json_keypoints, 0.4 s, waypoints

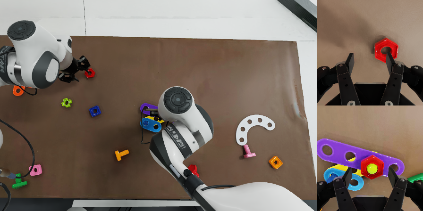R 523 -35 54, -1 2 -100, -2 -100 -2, 74. L 715 365 40, 0 0 -100, 68 -74 0, 59. Camera 459 14 760, 15 -2 -99, 0 -100 2
{"right": {"points": [524.4, -37.7, 174.3, 524.2, 11.9, 55.4, 522.1, -82.2, 53.3]}, "left": {"points": [715.6, 364.6, 159.9, 742.2, 335.7, 39.7, 688.5, 394.3, 40.0]}}

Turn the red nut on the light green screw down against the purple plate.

{"right": {"points": [526.6, -38.8, 171.5, 487.9, -11.6, 51.6, 564.9, -66.1, 51.4]}, "left": {"points": [715.5, 364.6, 159.9, 742.0, 335.7, 39.7, 688.5, 394.2, 40.0]}}
